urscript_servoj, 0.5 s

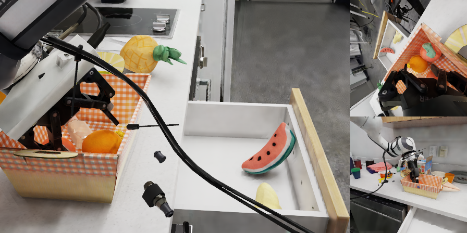R joints 24 40 -26 -87 -10 103 39, 616 -62 259, -32 -44 -84, 47 69 -54, 77. Camera 299 403 607, 32 -81 -49, -93 -37 0
servoj([0.4262, 0.6906, -0.4586, -1.5136, -0.1711, 1.7905, 0.6818])
rq_move(33)

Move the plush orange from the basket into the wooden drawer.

servoj([0.4276, 0.6800, -0.4620, -1.5716, -0.1823, 1.8593, 0.6877])
rq_move(34)
